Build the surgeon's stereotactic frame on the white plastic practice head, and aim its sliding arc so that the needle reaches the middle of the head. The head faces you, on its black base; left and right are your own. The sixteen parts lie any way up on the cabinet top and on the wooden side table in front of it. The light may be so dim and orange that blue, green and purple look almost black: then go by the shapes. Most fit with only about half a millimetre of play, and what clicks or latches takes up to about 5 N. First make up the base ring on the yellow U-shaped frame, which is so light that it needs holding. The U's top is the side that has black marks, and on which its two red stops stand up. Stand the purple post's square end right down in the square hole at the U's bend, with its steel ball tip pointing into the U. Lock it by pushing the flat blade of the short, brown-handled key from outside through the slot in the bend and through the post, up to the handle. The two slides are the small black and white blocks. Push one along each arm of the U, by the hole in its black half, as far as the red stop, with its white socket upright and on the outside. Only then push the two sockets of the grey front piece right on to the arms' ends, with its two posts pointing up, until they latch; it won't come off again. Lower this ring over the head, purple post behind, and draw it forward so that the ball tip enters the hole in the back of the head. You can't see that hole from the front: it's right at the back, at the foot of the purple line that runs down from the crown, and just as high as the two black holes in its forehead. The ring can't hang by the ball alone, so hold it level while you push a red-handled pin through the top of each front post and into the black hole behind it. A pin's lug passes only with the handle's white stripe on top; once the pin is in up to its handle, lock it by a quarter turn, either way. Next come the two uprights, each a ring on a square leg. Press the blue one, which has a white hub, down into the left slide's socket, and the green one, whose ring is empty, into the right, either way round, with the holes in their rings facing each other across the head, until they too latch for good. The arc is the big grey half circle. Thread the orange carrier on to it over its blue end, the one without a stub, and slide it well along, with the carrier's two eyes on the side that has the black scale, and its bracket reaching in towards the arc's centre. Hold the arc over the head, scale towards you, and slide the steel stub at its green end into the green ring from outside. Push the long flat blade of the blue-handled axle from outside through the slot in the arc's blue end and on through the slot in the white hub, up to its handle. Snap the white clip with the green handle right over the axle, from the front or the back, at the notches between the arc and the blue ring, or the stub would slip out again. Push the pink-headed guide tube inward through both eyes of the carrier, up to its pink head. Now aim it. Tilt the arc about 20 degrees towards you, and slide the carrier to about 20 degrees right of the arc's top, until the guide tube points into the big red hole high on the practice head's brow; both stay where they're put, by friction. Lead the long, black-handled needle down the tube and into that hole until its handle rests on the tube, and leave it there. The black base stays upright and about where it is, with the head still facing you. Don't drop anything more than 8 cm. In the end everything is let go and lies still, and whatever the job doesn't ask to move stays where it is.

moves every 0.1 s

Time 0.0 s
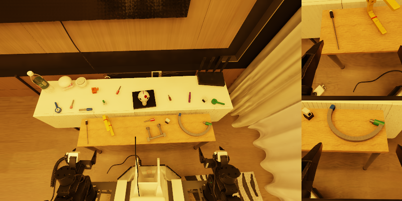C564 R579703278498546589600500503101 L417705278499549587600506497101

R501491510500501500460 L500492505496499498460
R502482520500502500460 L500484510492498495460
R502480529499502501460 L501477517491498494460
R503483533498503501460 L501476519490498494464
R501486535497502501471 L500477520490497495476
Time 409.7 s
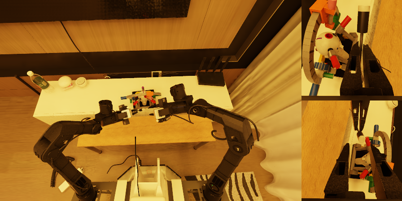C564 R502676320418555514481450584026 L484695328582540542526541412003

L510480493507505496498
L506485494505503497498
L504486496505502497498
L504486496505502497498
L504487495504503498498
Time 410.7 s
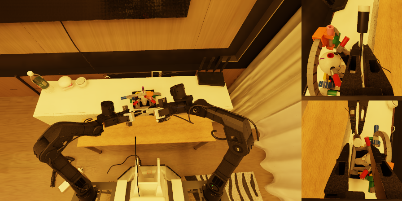C564 R502676320418555514481450584026 L491689324587531538520549415003

L499491499
L498492500
L498492500
L498492500
L498494500
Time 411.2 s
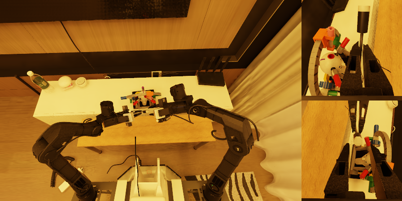C564 R502676321418555514481450584026 L490688324588530538520550415003

L499497500
hold
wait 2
R495505501501499500500
R491508501
R489511501501499499500
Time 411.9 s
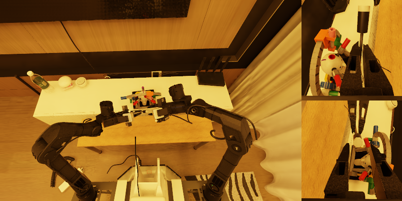C564 R500677321418555515481449584026 L490687324588529538520550416003

R492508501
R493506501
R493504501
R492504501
R493504501
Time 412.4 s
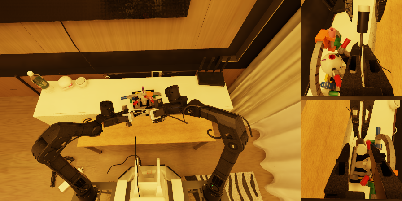C564 R497680321419556514479449584026 L490687324588529538520550416003

R494504501
R494503502
R496502502501500500474
R498501501501500500474
R499500500500500501488
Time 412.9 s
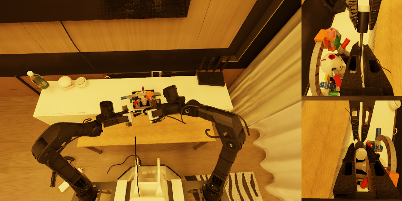C564 R495681322419556514479449583013 L490687324588529538520550416003

R499500500500500500488
R499499500501500500488
hold
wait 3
L500500500500500500514
L500500500500500500513
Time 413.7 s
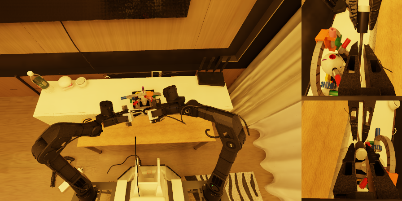C564 R495681322419556515479448583013 L490687324588529538520550416006

L500500500500500500509
hold
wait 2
L494498497
L488496495
L478493492
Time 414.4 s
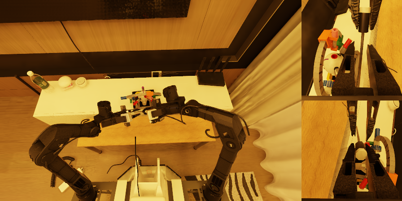C564 R495681322418556515479448583013 L488685323588528538520551416015

L471493490498500501500
R507491502500503498490 L478491501491498500540
R513482502501507495490 L487490513485497499540
R519471502503510495490 L497491520485497498531
R523462501504510496490 L502494520486497499512
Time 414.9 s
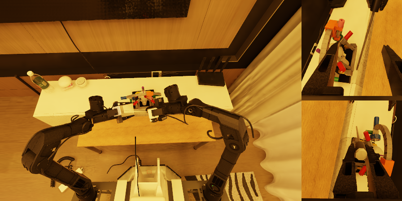C564 R500677323426563523483449585013 L480680325588533535524534409058

R522465501504509497490 L505498516488498499500
R524467501504509498490 L505498515489498499500
R527470500504509497490 L506499515488498499500
R527471500503509497490 L506499515488499499500
R527473502504510498490 L507499516487498499500
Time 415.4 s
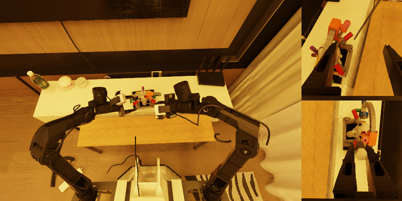C564 R513664324437567539493446584013 L483678332587538530527513405060

R526478504504509498490 L507499516486497500500
R521483502503507499490 L506499513489498500500
R510492503502504500490 L507500513488498500500
R501500503 L508501513486497500500
R499503503 L507502511490498500500
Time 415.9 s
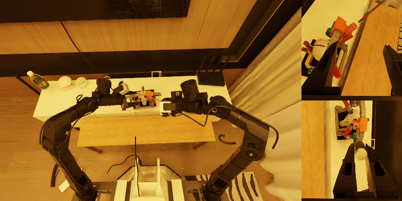C564 R519660326441567546499443582013 L486677339586543526533492406060

R500502503 L506502509491498500500
L506502507490498500500
L506502507491498500500
L506503506492498500500
L506503506492498500500
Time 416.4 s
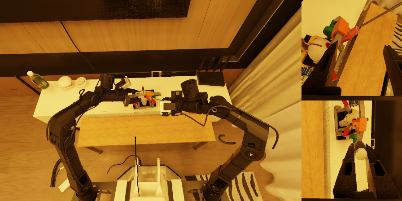C564 R519660326441566546500442582013 L488677342586546523536478409060

L506503506491499500500
L505504504493499500500
L503503502496500500500
L501502500
hold
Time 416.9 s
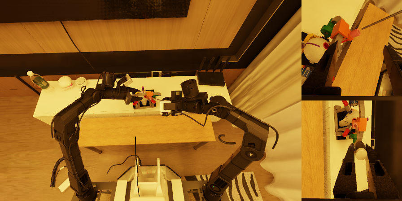C564 R519660326441566546500442582013 L489678344586547521537471412060

L501503500
L501504499
L501503499
hold
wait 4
L507504501502498497500
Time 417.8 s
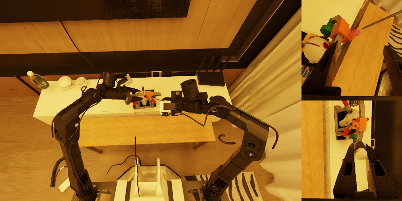C564 R519660326441566546499442582013 L490678344586547521538471412060

L513509502504497494500
L517514495506497491500
L518515491508497489500
L514512482508497488500
L510511476507497487500
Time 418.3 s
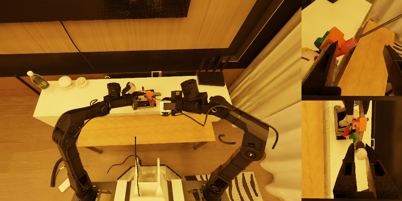C564 R519660326441566546499442582013 L498684343590530530538474411060

L504506473506498488500
L499503474505499491500
L497500478505499492500
L498498483504499494500
L498499487502499496500
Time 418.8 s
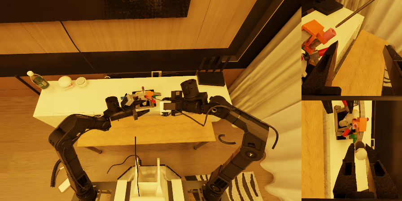C564 R519660326441566546499442582013 L499686332593513534536475410060

L497496490502499496500
L496495492502499497500
L496496492502499497500
L497496492502499497500
L497497492502499497500
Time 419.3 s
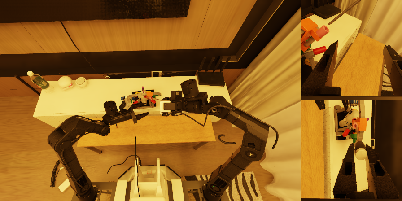C564 R519660326441566546499442582013 L498686328593507535536475410060

L497497494
L498497497
L499496499
L499496500
L498496500
L498497500
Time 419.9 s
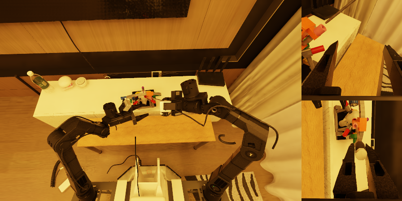C564 R519660326441566546499442582013 L497685326593506536536476410060

L498497500
L499498500
hold
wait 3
R499502500499499499490
R499503501499498498490
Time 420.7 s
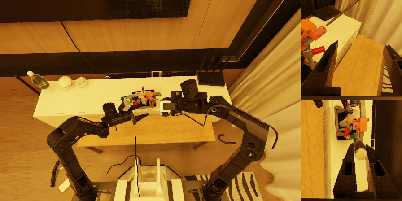C564 R518661326441567545498443582013 L497685326593505536536476410060

R498506502
R498505503
R499503502
hold
hold
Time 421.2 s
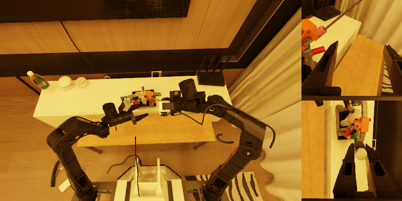C564 R518662327442568545497443582013 L497685326593505536536476410060

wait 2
R500499501
R501499502
R500500502
R500500502
R499501502
R499502502
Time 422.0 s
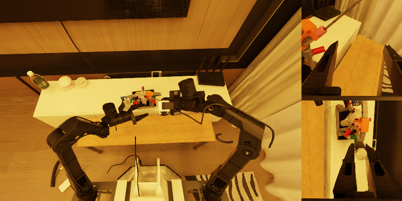C564 R518663328442568544496444582013 L497685326593505536536476410060

R499503502
R498503502
R498503502
R498504502
R498504502
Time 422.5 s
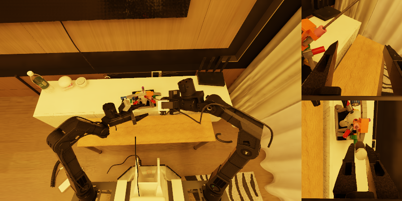C564 R517664329442568545497443582013 L497685326593505536536476410060

R498503502
R499502502
hold
hold
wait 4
R498505503500499499507
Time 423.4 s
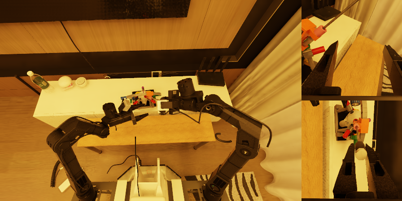C564 R517664329442568545497443582013 L497685326593505536536476410060

R495510506
R496508505
R497509505
R497508505
R497509505
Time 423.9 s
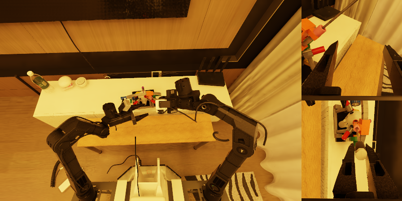C564 R515668332442568544496443582013 L497685326593505536536476410060

R498506503
R498505503
R498506503
R497507504
R497507504
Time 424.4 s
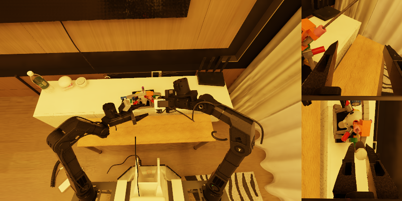C564 R514670334442568544496443582013 L497685326593505536536476410060

R498505502
R499503501
hold
hold
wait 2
R498505503
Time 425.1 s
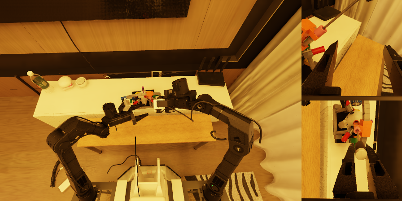C564 R513672334442568544496443582013 L497685326593505536536476410060

R496510506500499499500
R494514507
R494514508
R494514508
R495514508
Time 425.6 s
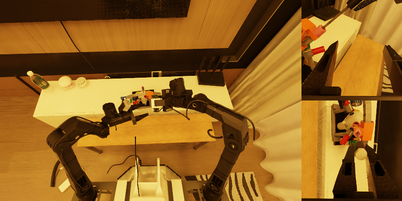C564 R510677338442568544495443582013 L497685326593505536536476410060

R497510505
R497509504
R497508504
R497509505
R498506503
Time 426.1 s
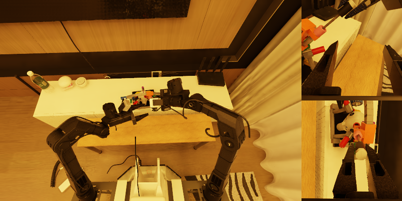C564 R509680340442569544495443582013 L497685326593505536536476410060

R498506502
R498506503
R497507504
R497508504
R498505502
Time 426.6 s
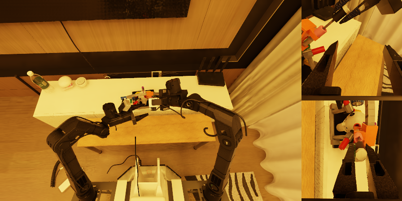C564 R508683342442569544495443582013 L497685326593505536536476410060

R500502501
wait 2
R499504502
R498507504
R497510505
R497510505
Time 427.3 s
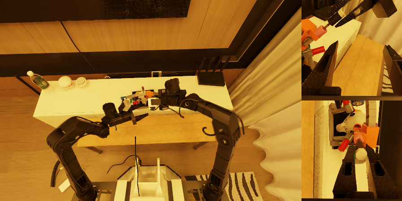C564 R507685343442569544494443582013 L497685326593505536536476410060

R497507504
R498507503
R498507504
R498506502
R498506502
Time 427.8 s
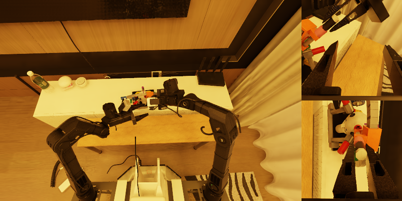C564 R506688345442569544494443582013 L497685326593505536536476410060

R499505502
R499504502
R500503501
R500502500
R500502500
hold
R500502500
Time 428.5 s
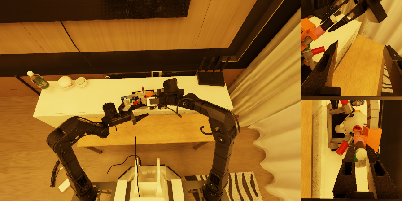C564 R505688345442569544495443582013 L497685326593505536536476410060

R500502499
hold
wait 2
R499501499500500500514
R500501500500500500513
R499499500500500500508
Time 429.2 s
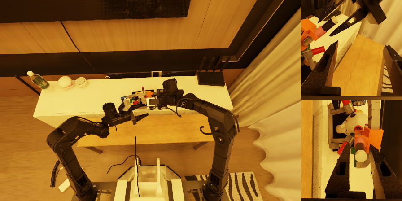C564 R505689345442569543494444582025 L497685326593505536536476410060

R500497501
R500498500
R500498501
R502496499
R503494498
R506493496
R507489495
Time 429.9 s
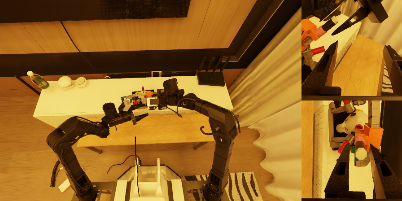C564 R506688345442569543494444582025 L497685326593505536536476410060

R508487495
R508489495
R509490494
R509490494
R509489494
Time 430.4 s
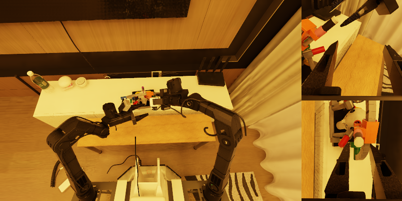C564 R510684343442569543494443582025 L497685326593505536536476410060

R508489494
R508489494
R508489494
R508489494
R508489494
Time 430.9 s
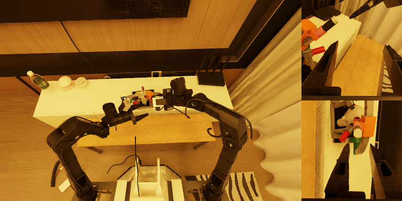C564 R513680340443569544494443582025 L497685326593505536536476410060

R508488493
R509487492
R511485491
R512483490
R512482490
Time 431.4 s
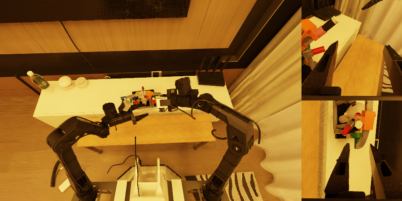C564 R518675337443570543493444583025 L497685326593505536536476410060

R511483491
R507488494
R503493497
R501496499
R500497499
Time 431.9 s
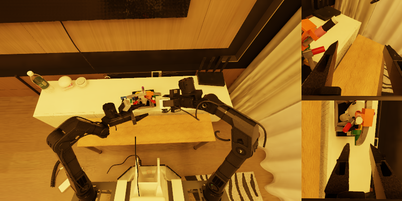C564 R520672335443570543493444582025 L497685326593505536536476410060

R500497499
R500497500
R501498500
hold
hold
hold
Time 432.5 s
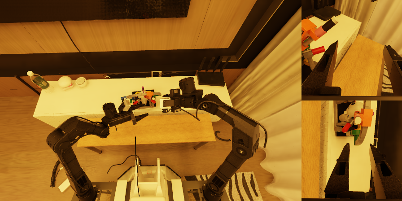C564 R520672335443569543494443582025 L497685326593505536536476410060

hold
hold
hold
hold
hold
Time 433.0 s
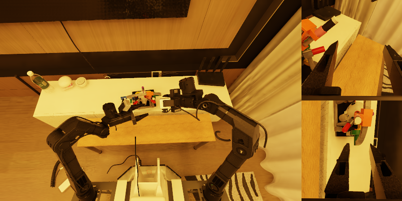C564 R520672335443569543494443582025 L497685326593505536536476410060

hold
hold
hold
hold
hold
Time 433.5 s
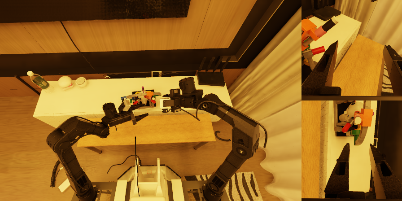C564 R520672335443569543494443582025 L497685326593505536536476410060

done
